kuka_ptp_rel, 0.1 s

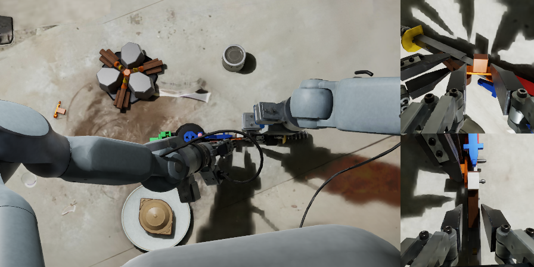R joints -6 48 -87 83 37 -18 -17, 333 -145 37, 2 32 -95, 100 -9 -1, 22. L joints 7 -74 104 -78 39 19 2, 323 -94 32, 25 -60 -76, 7 79 -60, 26. Camera 117 19 1204, 20 -3 -98, -14 -99 0

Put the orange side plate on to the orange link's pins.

R: PTP_REL {A1 0.19, A2 -0.11, A3 0.07, A4 0.31, A5 -0.02, A6 -0.21, A7 0.08}
R: GRIP(22.7)
L: PTP_REL {A1 -0.11, A2 0.13, A3 0.03, A4 -0.24, A5 0.05, A6 0.07, A7 0.04}
L: GRIP(27.3)
